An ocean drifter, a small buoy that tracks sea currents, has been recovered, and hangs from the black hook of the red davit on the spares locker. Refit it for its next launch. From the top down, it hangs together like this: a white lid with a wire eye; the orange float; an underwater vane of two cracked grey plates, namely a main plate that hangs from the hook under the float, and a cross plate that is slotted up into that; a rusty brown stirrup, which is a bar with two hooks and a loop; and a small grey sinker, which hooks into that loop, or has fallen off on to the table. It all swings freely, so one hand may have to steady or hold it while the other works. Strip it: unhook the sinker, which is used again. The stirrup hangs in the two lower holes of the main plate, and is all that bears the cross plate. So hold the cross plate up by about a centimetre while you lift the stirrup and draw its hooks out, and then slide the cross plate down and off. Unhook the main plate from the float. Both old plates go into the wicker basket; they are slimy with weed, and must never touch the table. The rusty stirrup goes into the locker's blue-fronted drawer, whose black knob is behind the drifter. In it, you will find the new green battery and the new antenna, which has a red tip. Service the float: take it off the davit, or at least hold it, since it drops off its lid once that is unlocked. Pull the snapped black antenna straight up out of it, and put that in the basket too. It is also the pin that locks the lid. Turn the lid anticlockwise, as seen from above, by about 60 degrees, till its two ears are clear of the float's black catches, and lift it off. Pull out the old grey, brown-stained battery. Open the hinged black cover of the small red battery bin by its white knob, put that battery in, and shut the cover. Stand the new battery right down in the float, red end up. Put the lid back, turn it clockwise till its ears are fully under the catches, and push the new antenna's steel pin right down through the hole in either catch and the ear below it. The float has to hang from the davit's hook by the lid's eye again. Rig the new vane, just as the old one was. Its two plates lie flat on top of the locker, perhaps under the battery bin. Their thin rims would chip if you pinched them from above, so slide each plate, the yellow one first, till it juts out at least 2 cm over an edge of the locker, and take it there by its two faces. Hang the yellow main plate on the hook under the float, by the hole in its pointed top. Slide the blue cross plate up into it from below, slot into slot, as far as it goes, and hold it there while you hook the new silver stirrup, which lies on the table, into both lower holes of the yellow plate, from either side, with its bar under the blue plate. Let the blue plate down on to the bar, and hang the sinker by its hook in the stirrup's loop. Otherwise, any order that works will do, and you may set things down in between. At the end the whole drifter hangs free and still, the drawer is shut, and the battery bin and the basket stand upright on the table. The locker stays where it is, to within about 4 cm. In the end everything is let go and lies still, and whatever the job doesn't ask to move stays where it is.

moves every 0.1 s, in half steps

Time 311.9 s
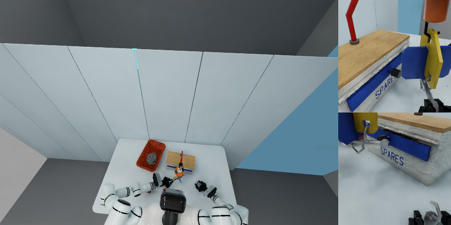C547 R573837339452555568582500558038e607740265 L517817338579552532537500407010e413739295

R496504501500498502462
R496500501500498502462
R496500501500498500475
R496500501500500500481
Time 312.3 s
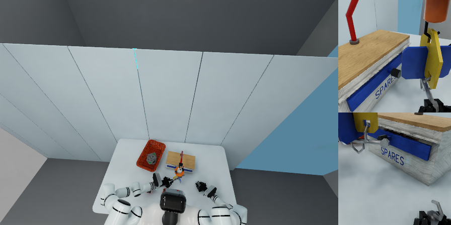C547 R573837339451554568581500558020e606741266 L517817338579552532537500407010e413739295

R498500500500500500481
R500500500500500500481
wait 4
R479482497500508500490
R461466496500514500490
